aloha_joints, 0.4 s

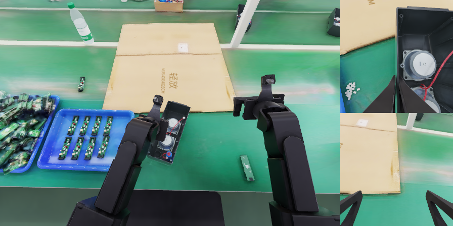R joints 5 9 -2 -111 -3 1 50, 527 -257 162, 84 -5 -55, 1 -99 11, 99. L joints -5 0 -19 106 2 0 -68, 463 64 82, 51 -22 -83, -33 -94 5, 4. Torso joints 32. Base. Camera 219 25 597, 50 0 -87, 0 -100 0
[-0.079, -0.006, -0.337, 1.851, 0.030, 0.008, -1.192, 0.04, 0.086, 0.158, -0.040, -1.943, -0.057, 0.024, 0.871, 0.99, 0.032, 0.000, 0.000, 0.000]

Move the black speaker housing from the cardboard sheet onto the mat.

[-0.159, -0.006, -0.382, 1.847, 0.001, 0.039, -1.083, 0.00, 0.086, 0.158, -0.040, -1.943, -0.057, 0.024, 0.871, 0.99, 0.032, 0.000, 0.000, 0.000]
